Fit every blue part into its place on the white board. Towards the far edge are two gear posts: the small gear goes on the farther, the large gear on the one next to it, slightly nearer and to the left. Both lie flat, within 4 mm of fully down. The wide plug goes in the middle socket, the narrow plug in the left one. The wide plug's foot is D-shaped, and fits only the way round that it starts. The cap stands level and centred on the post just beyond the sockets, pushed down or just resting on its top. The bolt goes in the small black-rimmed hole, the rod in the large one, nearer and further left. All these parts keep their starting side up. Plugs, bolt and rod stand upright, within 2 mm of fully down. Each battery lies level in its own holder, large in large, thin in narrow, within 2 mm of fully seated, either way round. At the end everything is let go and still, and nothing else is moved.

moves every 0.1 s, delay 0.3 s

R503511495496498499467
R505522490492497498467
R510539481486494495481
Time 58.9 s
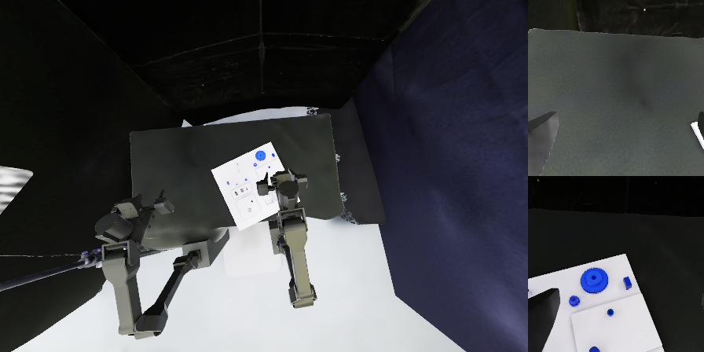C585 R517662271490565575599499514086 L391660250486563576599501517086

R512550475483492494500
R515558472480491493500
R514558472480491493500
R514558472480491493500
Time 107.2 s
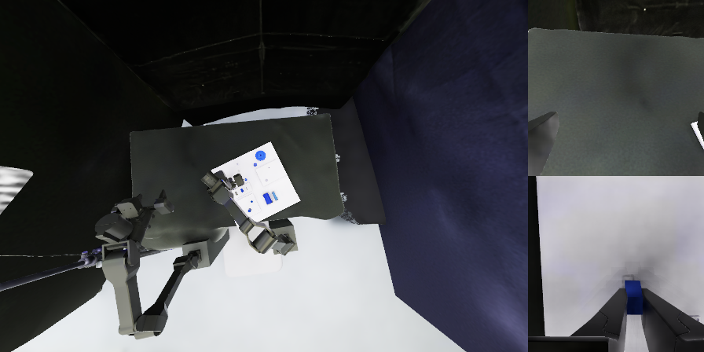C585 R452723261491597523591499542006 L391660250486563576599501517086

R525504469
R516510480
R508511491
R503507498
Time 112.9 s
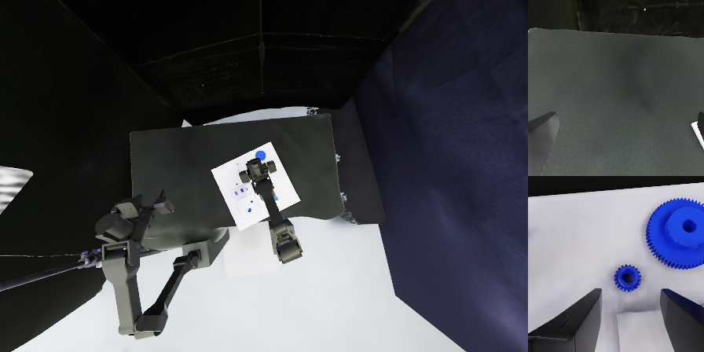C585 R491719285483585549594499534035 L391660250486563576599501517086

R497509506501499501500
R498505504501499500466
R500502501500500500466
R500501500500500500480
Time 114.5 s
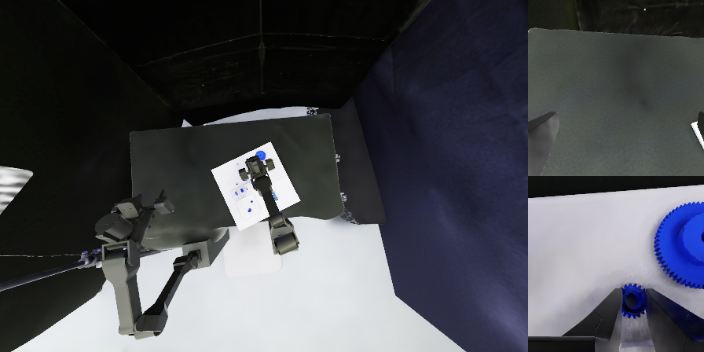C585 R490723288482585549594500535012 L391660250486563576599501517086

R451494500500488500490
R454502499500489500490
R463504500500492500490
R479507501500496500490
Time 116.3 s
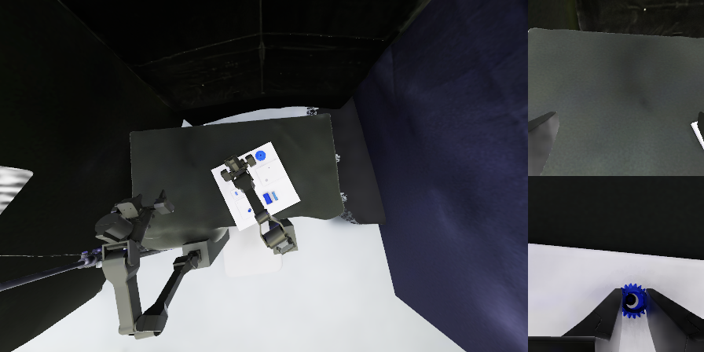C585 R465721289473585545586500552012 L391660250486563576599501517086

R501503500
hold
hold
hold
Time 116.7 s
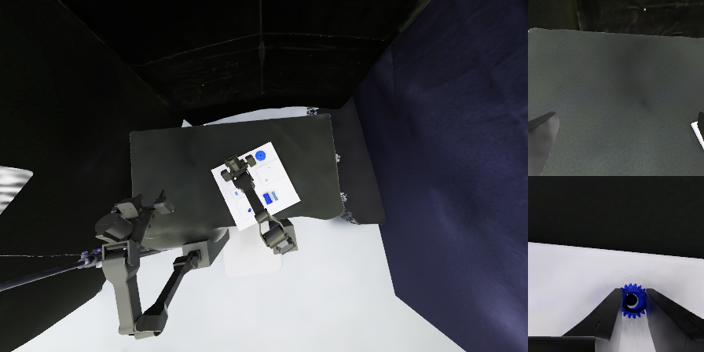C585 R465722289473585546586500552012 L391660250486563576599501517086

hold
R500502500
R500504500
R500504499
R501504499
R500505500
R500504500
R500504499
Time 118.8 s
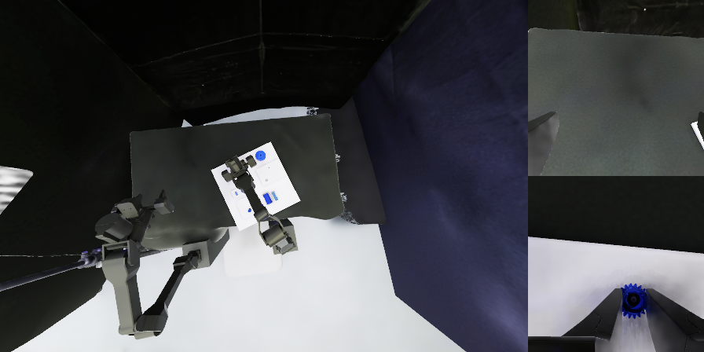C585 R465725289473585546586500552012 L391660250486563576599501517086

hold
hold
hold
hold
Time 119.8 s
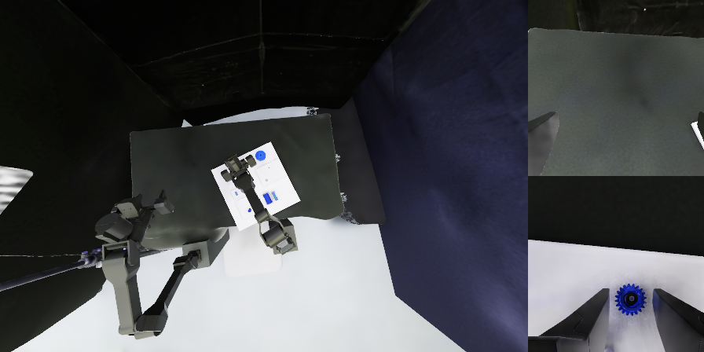C585 R465723289473585545586500552026 L391660250486563576599501517086

R556493511500515500500
R558495511499516500500
R549498511499513499500
R540502510500509499500
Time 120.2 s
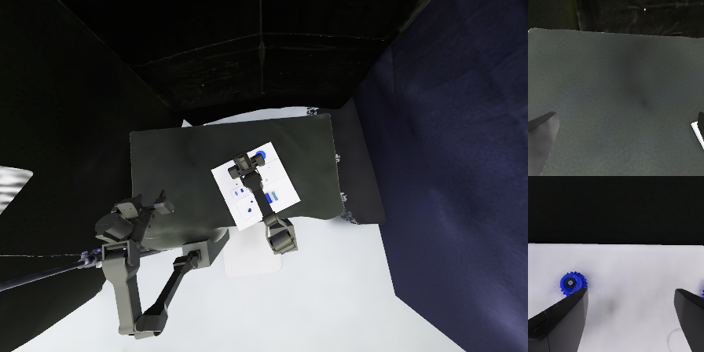C585 R479716292478585548591500541052 L391660250486563576599501517086

R523506509500504500500
R510509508
R502506504
R500502501
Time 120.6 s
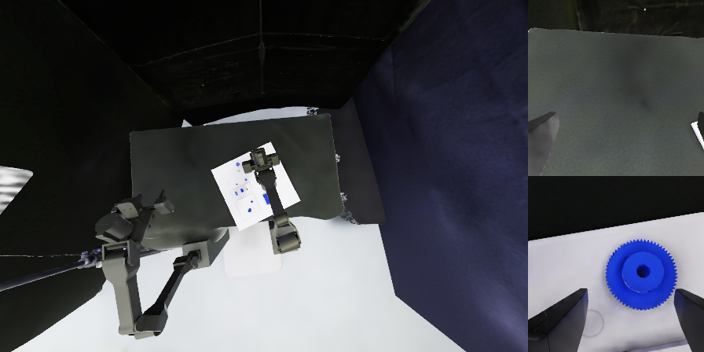C585 R498716296487585551597499526052 L391660250486563576599501517086

hold
hold
hold
hold
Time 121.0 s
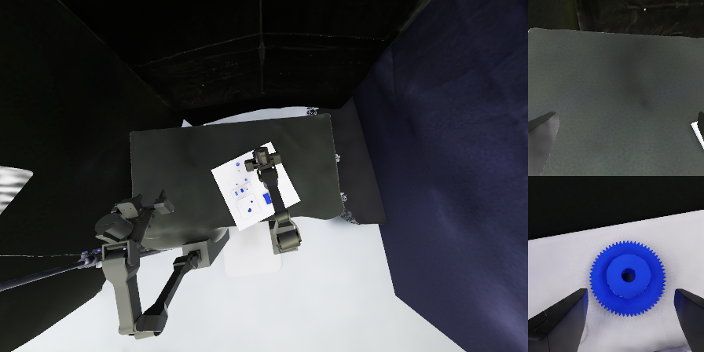C585 R499718297487585551597500525052 L391660250486563576599501517086

R499507503
R498513508
R497514509
R497512508
R498510507
R499509507
R499505504500500500460
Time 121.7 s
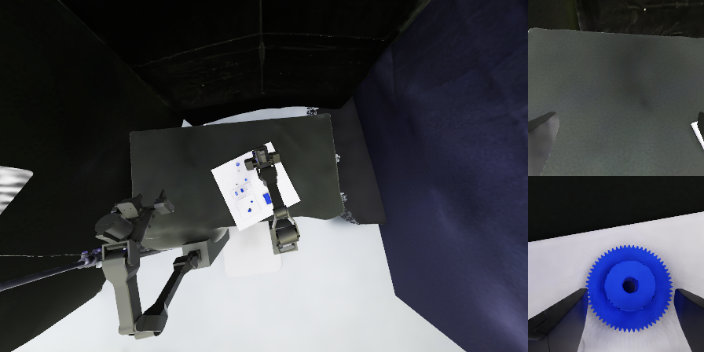C585 R499722299487585551597500526052 L391660250486563576599501517086

R499501502500500500460
R499500500500500500463
R500500500500500500472
R500500499500500500472
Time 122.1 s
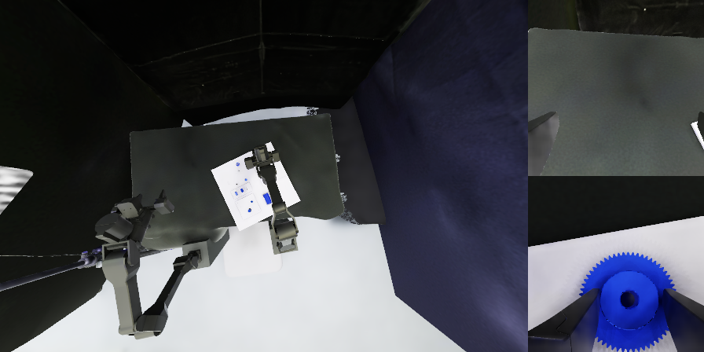C585 R498725302487585551597500525033 L391660250486563576599501517086

R500500499500500500472
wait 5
R499490499
R497480497
R488476491500498500490
R480478485500496500490
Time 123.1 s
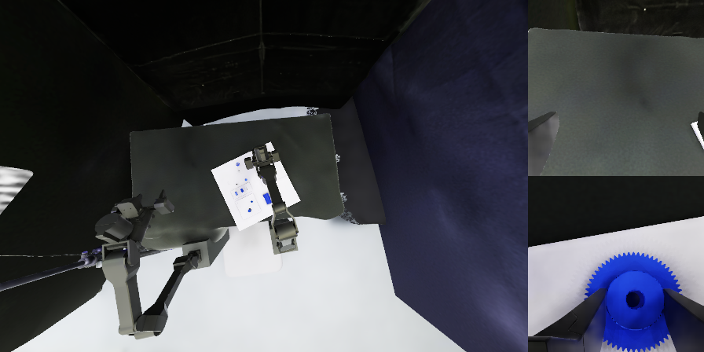C585 R498725301487585551597500526029 L391660250486563576599501517086

R466487474500490500490
R455494467500486500490
R451499464500485501490
R452501464500485501490
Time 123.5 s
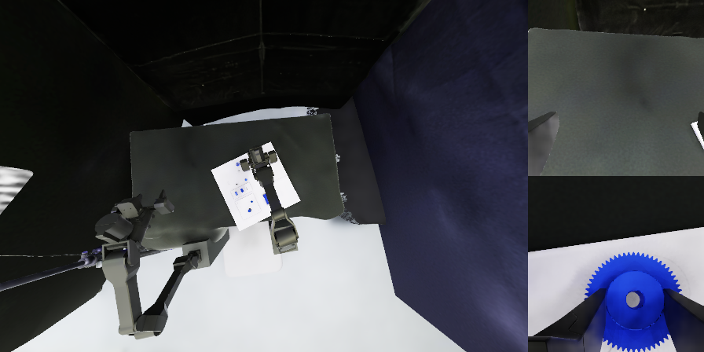C585 R492717297485585550595499530029 L391660250486563576599501517086

R461503471500488500490
R469504477500490500490
R482507487500495500490
R491510494
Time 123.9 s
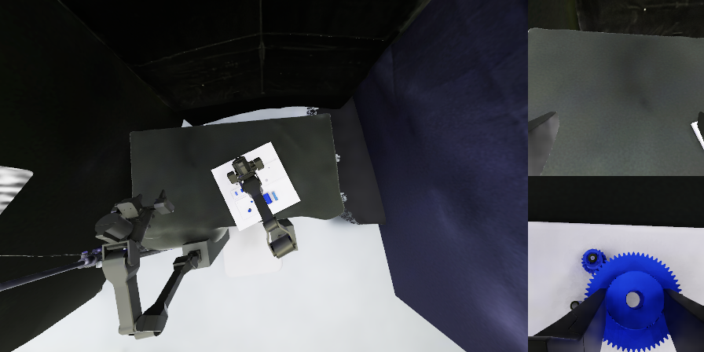C585 R473716283475585545587500549029 L391660250486563576599501517086

R497507498
R500502500
hold
hold
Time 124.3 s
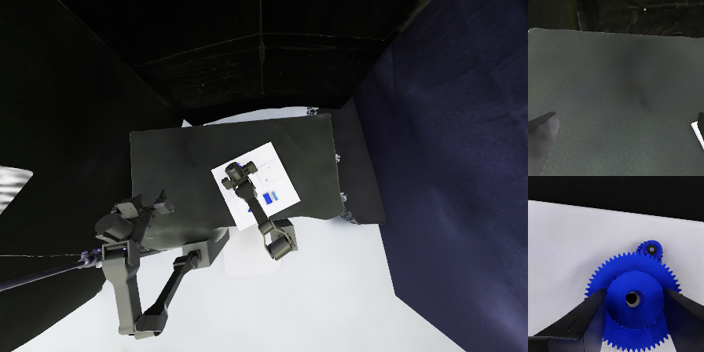C585 R466719279472585544584500555029 L391660250486563576599501517086

R500501501
R500502502
R500503502
R500504501
R500503500
R500503500
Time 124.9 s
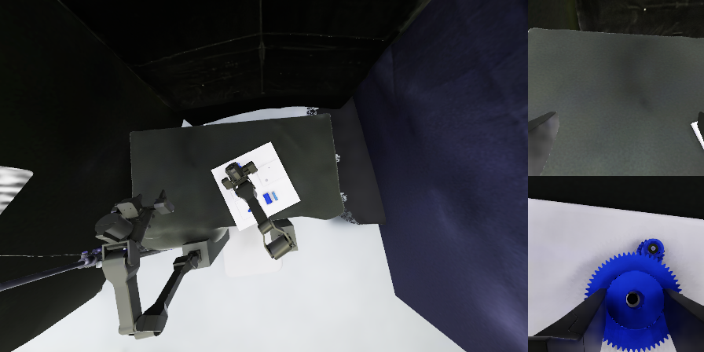C585 R466720279472585544584500554029 L391660250486563576599501517086

R500505500
R500504500
hold
hold
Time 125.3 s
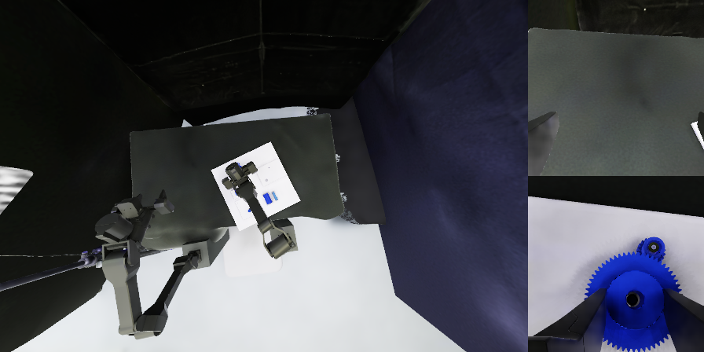C585 R466721279472585544584500554029 L391660250486563576599501517086

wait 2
R500501500
R500503500
R500504500
R500504500
R500504500
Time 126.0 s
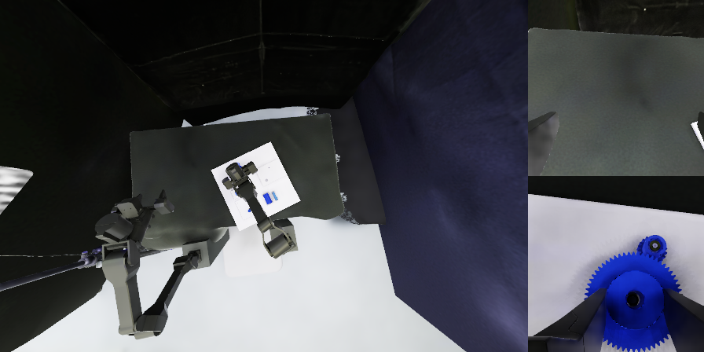C585 R466722279472585544584500554029 L391660250486563576599501517086

R500504500
R500504500
R500504500
R500503500
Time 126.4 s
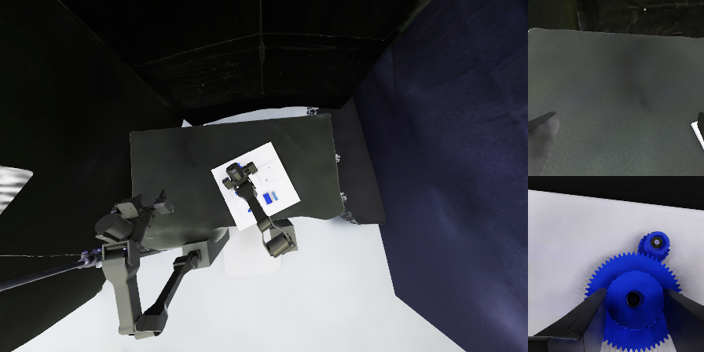C585 R466724279472585544584500554029 L391660250486563576599501517086

R500502500
hold
hold
hold
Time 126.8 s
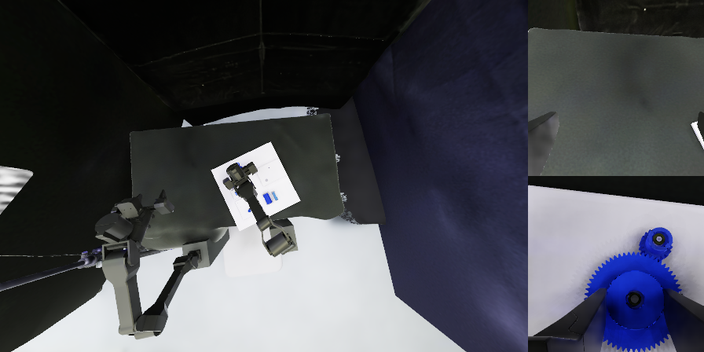C585 R466725279472585544584500554029 L391660250486563576599501517086

hold
R500499500501500500515
R500499500500500500515
R501501499500500500515
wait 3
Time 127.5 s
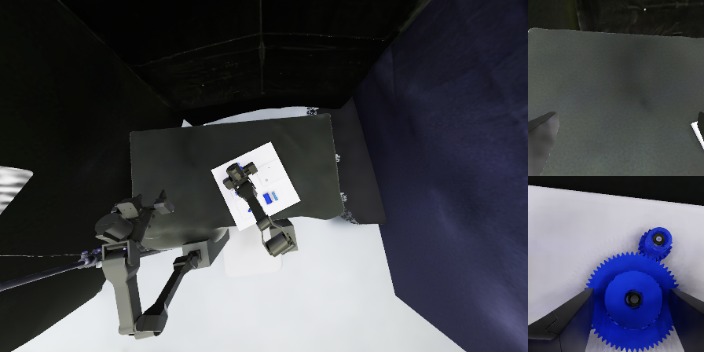C585 R466725279472585544584500554045 L391660250486563576599501517086

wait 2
R500492499
R500483500
R503481497499500500490
R507485492498500499490
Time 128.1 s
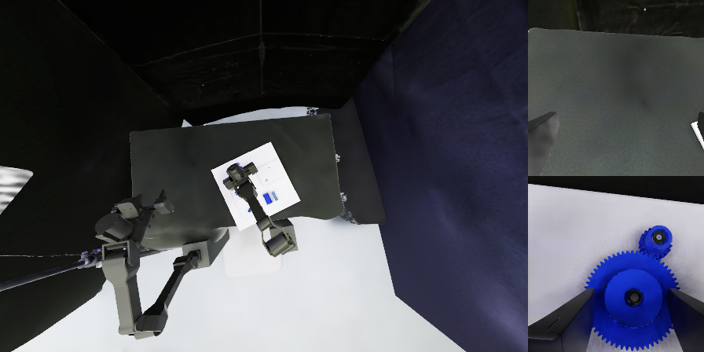C585 R466725279472585544584500554043 L391660250486563576599501517086

R513489484493501495500
R517492478488501492505
R520495477486501491500
R520497477486501491500
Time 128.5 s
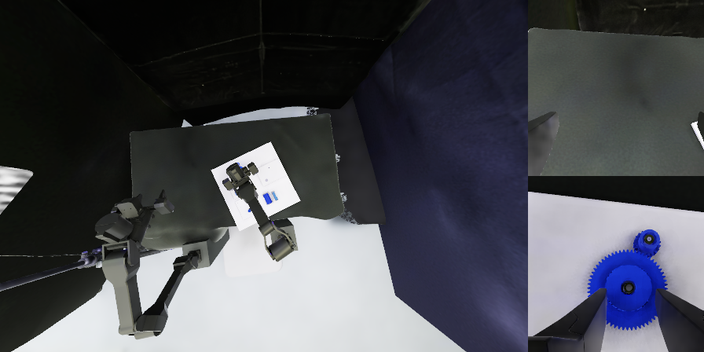C585 R468719277473586543584500554029 L391660250486563576599501517086

R515500482490501493500
R511503487494500495500
R506507493498500498500
R503510497
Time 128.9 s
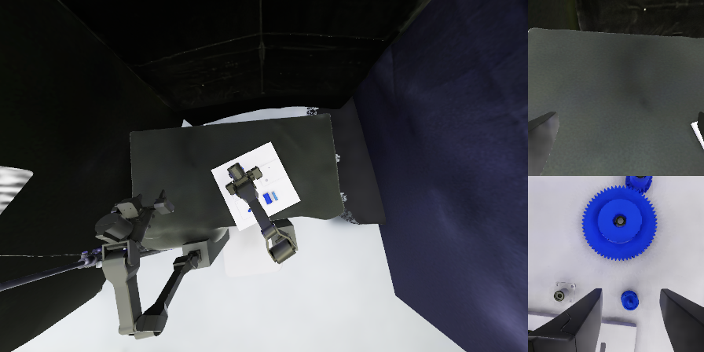C585 R476716267484596525585500553034 L391660250486563576599501517086

R501507499
hold
hold
hold
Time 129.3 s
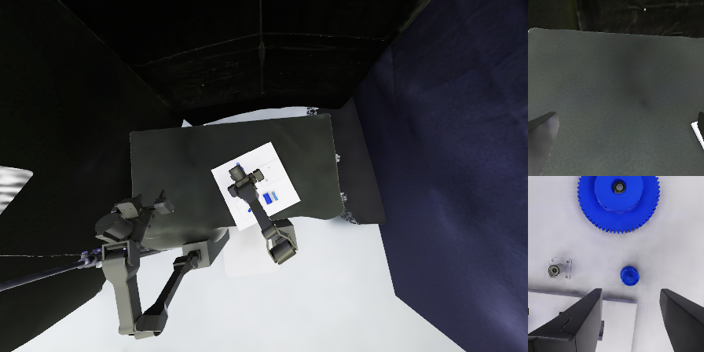C585 R478718264487597522585500553034 L391660250486563576599501517086

R500507502
R498514503
R498517504
R498515504
R499513503
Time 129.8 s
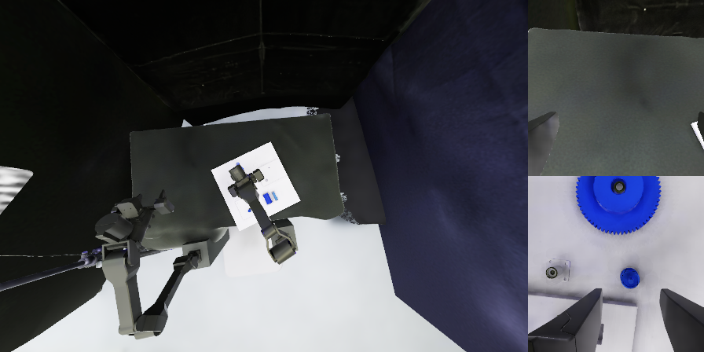C585 R478720265487597522585500553034 L391660250486563576599501517086

R499512502
R499507501500500500466
R500502501500500500466
R500500500499500500482
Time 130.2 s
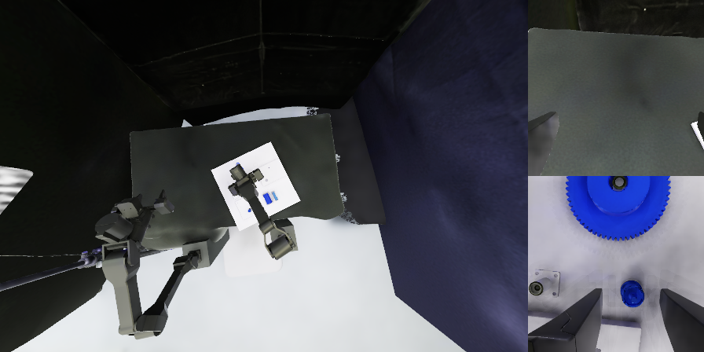C585 R477726266487597522585500553034 L391660250486563576599501517086

R500500500499500500491
R500500500500500500491
R500500500500500500491
hold
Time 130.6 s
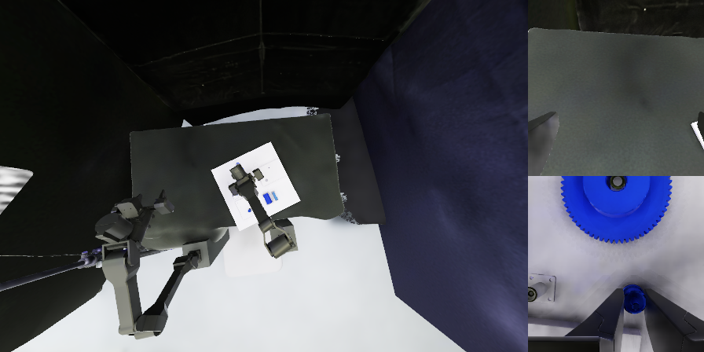C585 R477727266487597522585500553010 L391660250486563576599501517086

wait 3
R499490499
R498479498
R488476493500497500491
R479480488500493500491
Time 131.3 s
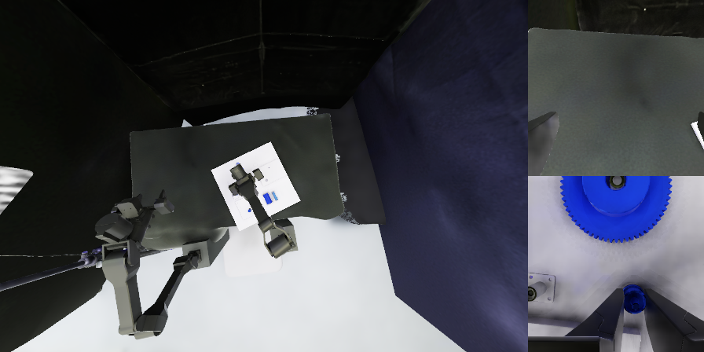C585 R477727266487597521585500553010 L391660250486563576599501517086

R473492484500490500491
R472500483500489500491
R481508489500494500491
R489511495
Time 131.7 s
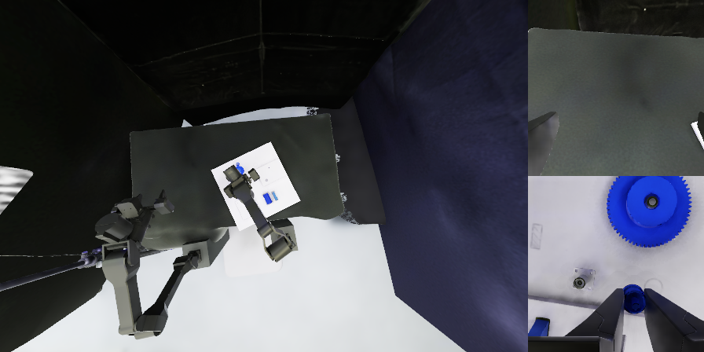C585 R471719263486597521581500558010 L391660250486563576599501517086

R497509499
R500504500
hold
hold
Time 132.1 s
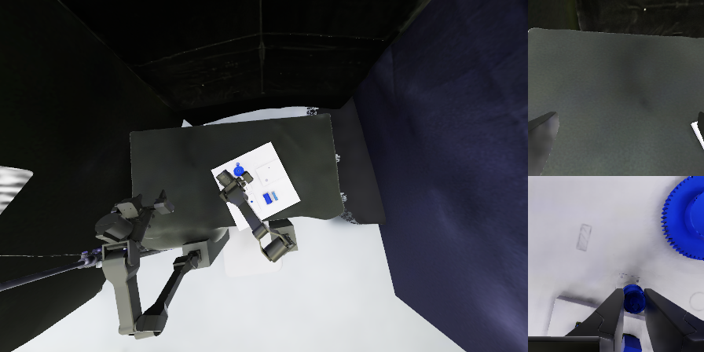C585 R464721260484597520577500564010 L391660250486563576599501517086

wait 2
R500502500
R500504499
R500503500
R500504500
R500504500
R500503500
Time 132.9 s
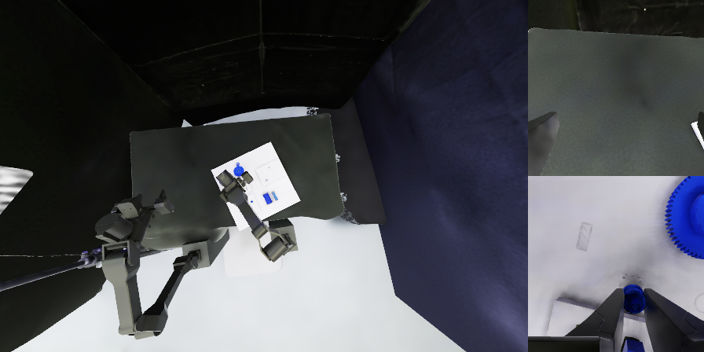C585 R464722260484597520577500564010 L391660250486563576598501517086

R500503500
R501504500
R500504500
hold
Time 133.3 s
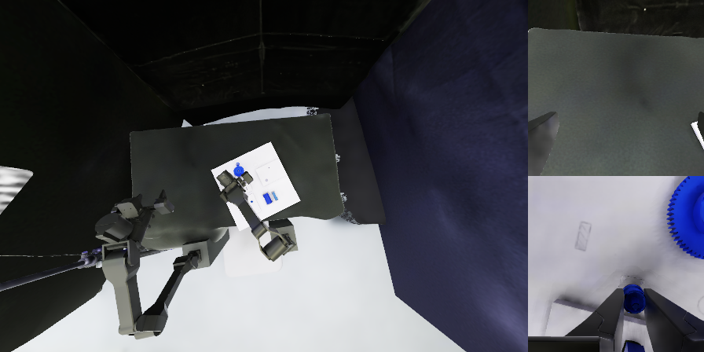C585 R464724260484597520577500564010 L391660250486563576598501517086

hold
hold
hold
R500500500500500500515
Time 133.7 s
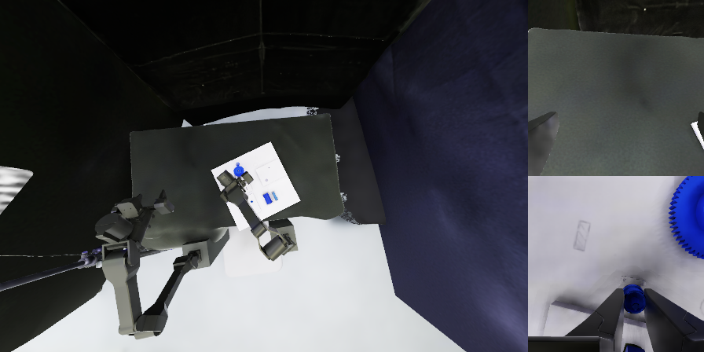C585 R464725260484597520577500564010 L391660250486563576598501517086

R500500500500500500515
R500500500500500500514
hold
hold
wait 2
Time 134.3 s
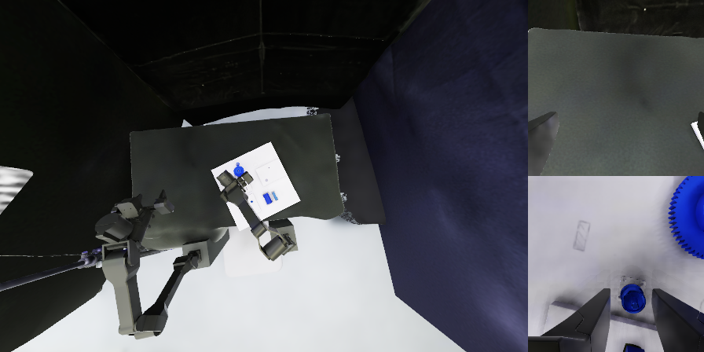C585 R464725260484597520577500564024 L391660250486563576598501517086

hold
R500488499
R501477499
R506464497
R510457493
R520453486504504503540
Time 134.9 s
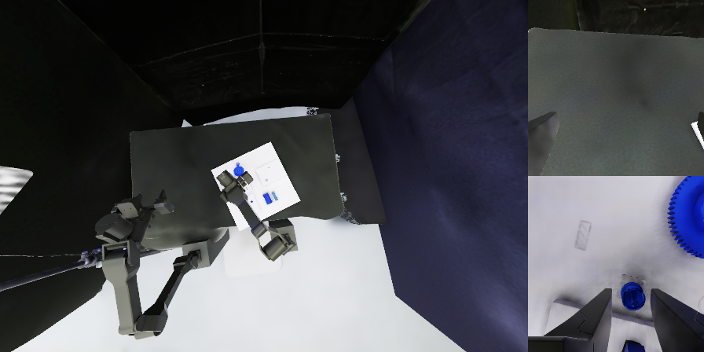C585 R464722259484597519577500564023 L391660250486563576598501517086

R528453481508507506540
R535455477510508506540
R538454475509508506527
R538454474509508506514
